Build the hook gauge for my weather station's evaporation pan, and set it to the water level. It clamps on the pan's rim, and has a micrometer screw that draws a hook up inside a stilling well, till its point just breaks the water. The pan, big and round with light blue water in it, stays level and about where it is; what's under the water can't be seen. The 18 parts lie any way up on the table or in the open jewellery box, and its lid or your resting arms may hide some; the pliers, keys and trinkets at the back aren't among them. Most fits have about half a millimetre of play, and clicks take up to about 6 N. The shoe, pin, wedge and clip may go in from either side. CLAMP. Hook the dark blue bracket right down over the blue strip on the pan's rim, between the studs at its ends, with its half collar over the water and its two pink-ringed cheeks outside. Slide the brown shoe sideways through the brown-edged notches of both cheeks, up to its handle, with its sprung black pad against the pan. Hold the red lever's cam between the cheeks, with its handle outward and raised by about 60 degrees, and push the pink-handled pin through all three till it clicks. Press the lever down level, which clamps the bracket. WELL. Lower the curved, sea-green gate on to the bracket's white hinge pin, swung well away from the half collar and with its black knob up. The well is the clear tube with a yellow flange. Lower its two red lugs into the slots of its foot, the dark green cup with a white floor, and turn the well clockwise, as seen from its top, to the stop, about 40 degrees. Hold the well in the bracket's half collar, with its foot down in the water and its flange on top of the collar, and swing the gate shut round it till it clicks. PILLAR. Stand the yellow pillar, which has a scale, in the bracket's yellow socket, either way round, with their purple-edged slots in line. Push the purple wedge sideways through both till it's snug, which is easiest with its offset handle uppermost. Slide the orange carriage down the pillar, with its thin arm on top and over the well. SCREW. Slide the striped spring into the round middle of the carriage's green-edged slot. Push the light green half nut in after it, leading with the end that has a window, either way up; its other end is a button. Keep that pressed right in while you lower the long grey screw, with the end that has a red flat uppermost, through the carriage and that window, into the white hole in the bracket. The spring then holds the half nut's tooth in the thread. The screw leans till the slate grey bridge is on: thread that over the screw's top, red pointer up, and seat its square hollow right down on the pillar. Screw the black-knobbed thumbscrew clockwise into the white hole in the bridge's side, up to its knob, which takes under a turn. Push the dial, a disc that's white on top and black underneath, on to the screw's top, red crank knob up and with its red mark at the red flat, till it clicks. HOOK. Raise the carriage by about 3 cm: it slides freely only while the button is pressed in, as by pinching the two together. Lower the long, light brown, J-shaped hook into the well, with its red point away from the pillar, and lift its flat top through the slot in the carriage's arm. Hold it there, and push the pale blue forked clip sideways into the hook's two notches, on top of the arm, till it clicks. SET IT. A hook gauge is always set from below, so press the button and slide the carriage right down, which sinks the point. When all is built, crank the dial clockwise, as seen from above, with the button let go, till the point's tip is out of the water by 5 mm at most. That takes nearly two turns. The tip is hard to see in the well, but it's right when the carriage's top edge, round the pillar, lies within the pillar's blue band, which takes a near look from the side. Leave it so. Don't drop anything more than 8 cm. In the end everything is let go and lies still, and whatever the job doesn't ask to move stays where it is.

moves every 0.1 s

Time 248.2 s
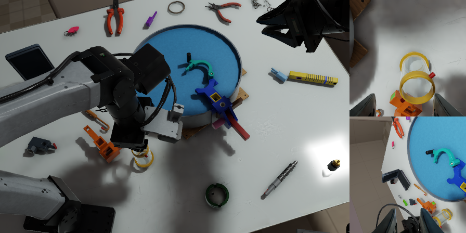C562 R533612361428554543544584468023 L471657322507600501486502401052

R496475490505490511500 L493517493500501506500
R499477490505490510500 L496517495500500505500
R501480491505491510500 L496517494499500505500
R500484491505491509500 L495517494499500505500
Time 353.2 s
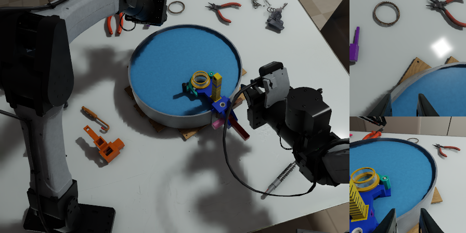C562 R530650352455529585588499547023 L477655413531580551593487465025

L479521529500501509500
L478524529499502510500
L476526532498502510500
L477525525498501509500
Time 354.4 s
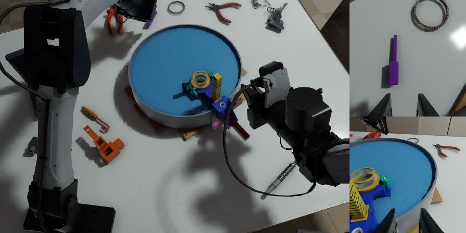C562 R530650352455529585588499547023 L467668428520586547593499463025

L490517510499500503500
L490517509499501503500
L491515507499501503500
L492513505
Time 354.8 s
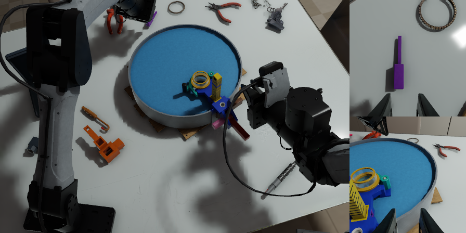C562 R530650352455529585588499547023 L466669429519586547593500463025

L494511505
L494511505
L494511505
L494512504
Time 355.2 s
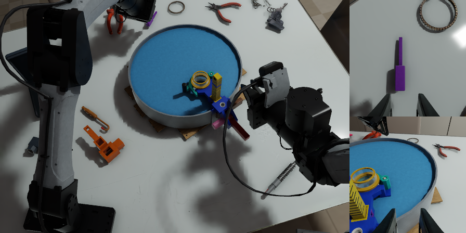C562 R530650352455529585588499547023 L465670430518586547593501463025

L495510503
L496506502
L499501502
L500498501
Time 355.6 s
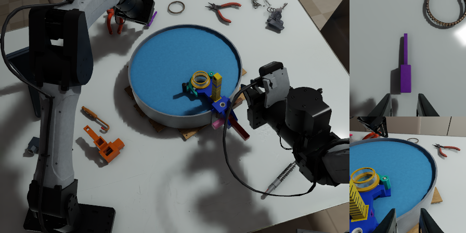C562 R530650352455529585588499547023 L464672430517587546593502463025

hold
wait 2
L503507501
L505513503
L505516503
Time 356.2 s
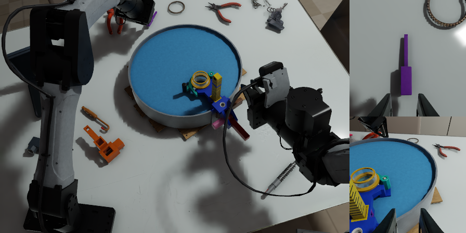C562 R530650352455529585588499547023 L464674431517587546593502463025

L506516504
L507511504
L507508505
L507504505
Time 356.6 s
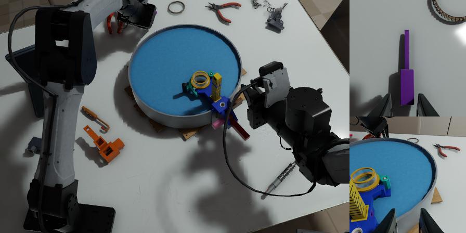C562 R530650352455529585588499547023 L464678431517588545593502463025

L507504505
L507506505
L508507505
L507506504
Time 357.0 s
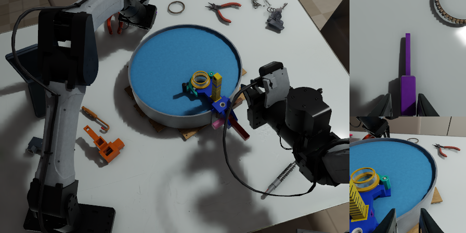C562 R530650352455529585588499547023 L464681433517587546593502463025

L507503503
L506500502
L506498502
L506499502
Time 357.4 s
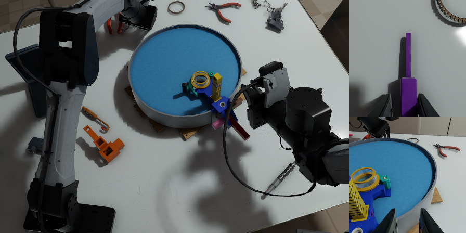C562 R530650352455529585588499547023 L464681433517587546593502463025

L506499502
L504499501
L504500500
L503501499
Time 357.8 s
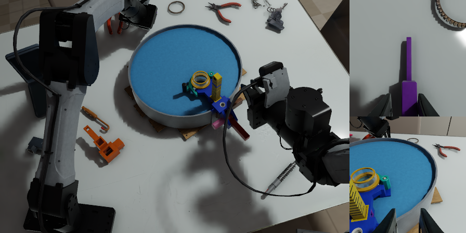C562 R530650352455529585588499547023 L465681434517587547593502463025

L503501499
L503501499
L502501499
hold
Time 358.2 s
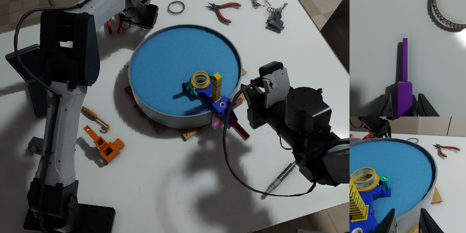C562 R530650352455529585588499547023 L465681433517587547593502463025

hold
hold
L499501500499499500475
L499501500499499500475
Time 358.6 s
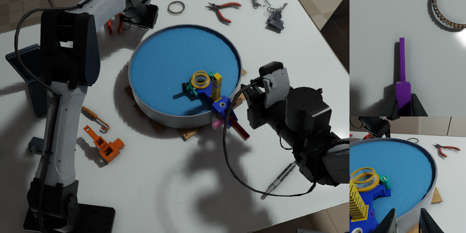C562 R530650352455529585588499547023 L465681434517587547593502463012

L500500500500500500490
L500500499499500500490
L499500499499500500490
hold
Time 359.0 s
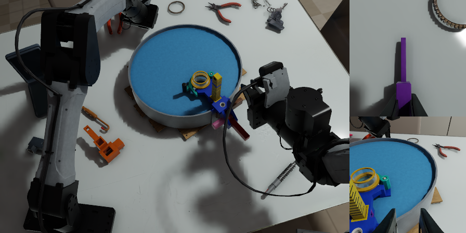C562 R530650352455529585588499547023 L465681433517587546593501463012

hold
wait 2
R491498492496495502500 L500485497
R482495484491489505500 L501471495
R478489480490487508500 L507462487501502500490
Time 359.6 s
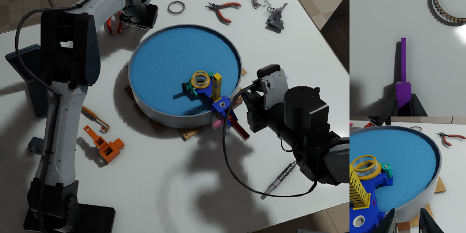C562 R529653350453537580587503550023 L465680432516589543593501463011

R475477479493486511500 L514454482503504499490
R476478479493486511500 L520445476505505498490
R482484483495490508500 L516451481505504498490
R482485481495490508500 L516455478505504498490
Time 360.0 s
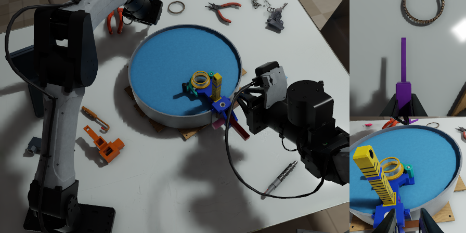C562 R525649346444539573582513556023 L470670426518588544591501459011

R482486478493489508500 L515462472503505498490
R480483474492488509500 L517463467503505498490
R482482480495490508500 L515465477504504498490
R486485486498492506500 L515463475505505498490
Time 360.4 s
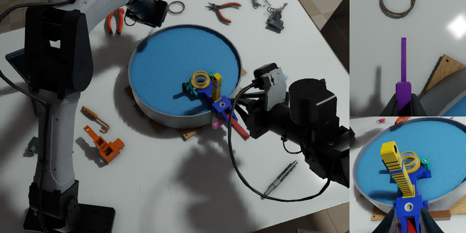C562 R522647341437542565577522560023 L475664418520588543589501455011

R490490491499494504500 L514464470505505498490
R492492492500495503500 L517464463504506497490
R493492493501496503500 L514467473505505497490
R493492494501497502500 L513468472505505497490
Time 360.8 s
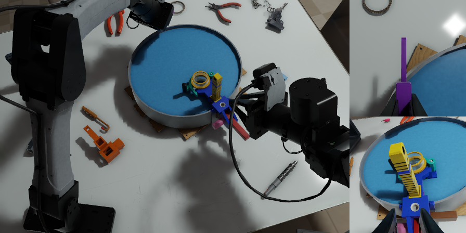C562 R521646340434541563575524562023 L480658410523587544587501451011

R494494495 L512472466504505497490
R496496497 L514472458503506497490
R498498498 L512473469504505497490
L511474468504505496490
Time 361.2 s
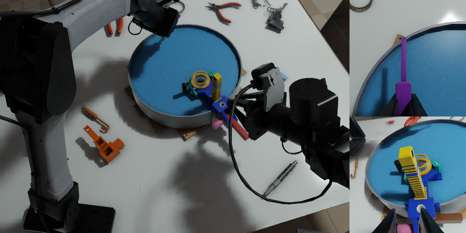C562 R520645339433540562573524563023 L484653400527586544584502446011

L509478464504506496490
L510480454503507496490
L509480466503506496490
L508481465503506496490
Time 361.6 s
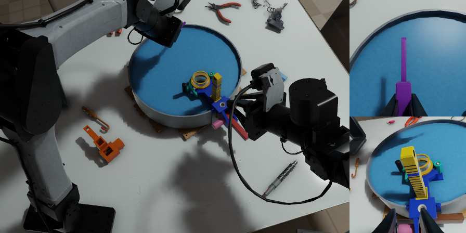C562 R520645339433540562573524563023 L487650390530585544581502442011

L507485460503506496490
L508487451502508496490
L507486464502506496490
L505488464503506495490
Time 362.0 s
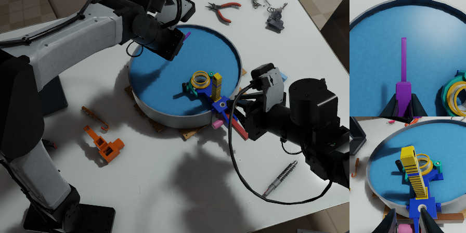C562 R520645339433540562573524563023 L490647379534583543577502436011

L503493459502507496490
L503496449501508496490
L504493463502507496490
L502496463502507495490
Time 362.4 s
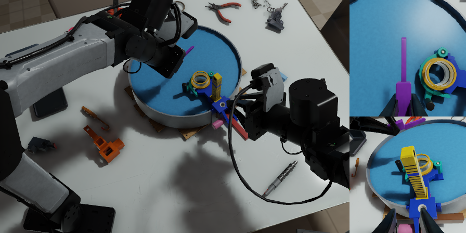C562 R520645339433540562573524564023 L491646367538582542573502432012

L500501459502507495490
L499505450501509496490
L501501463501507496490
L500504465501507495490
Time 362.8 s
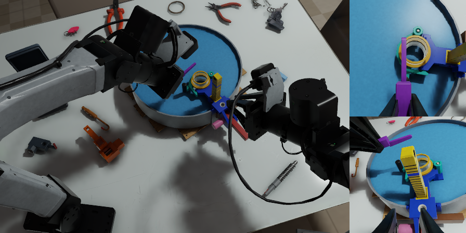C562 R520645339433540562573524564023 L491648356542581541568501427012

L498509461501507495490
L496514451500509496490
L498508464500507496490
L501514470500507496490
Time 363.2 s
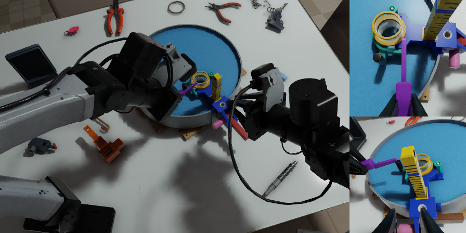C562 R520645339433540562573524564023 L491651346546580538563501422012

L503519474501506496490
L501524470499507498490
L500519475499505498490
L503513487500503498490
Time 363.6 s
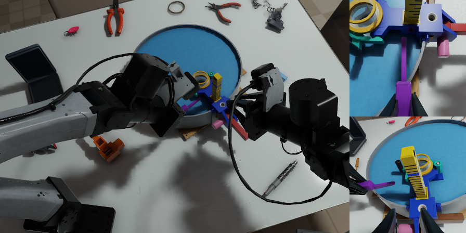C562 R520645339433540562573524564023 L493657339550579536558500419012

L505510495500502498490
L505511498
L503514497
L502511496
